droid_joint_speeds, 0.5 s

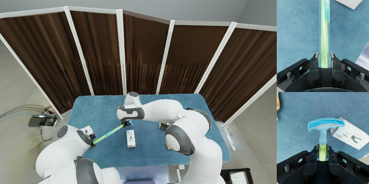R joints 22 23 18 -116 15 138 34, 437 162 116, -18 23 -96, -79 -61 0, 16. L joints 20 -24 11 -174 -26 151 61, 278 368 113, 18 -23 -96, -79 -61 -1, 26. Camera -74 60 1081, 67 -1 -74, 3 -100 3

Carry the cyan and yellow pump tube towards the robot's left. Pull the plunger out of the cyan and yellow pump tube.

[0.00, 0.00, 0.00, 0.00, 0.00, 0.00, 0.00, 1.00, -0.01, 0.00, 0.01, 0.00, 0.01, 0.00, -0.01, 1.00]
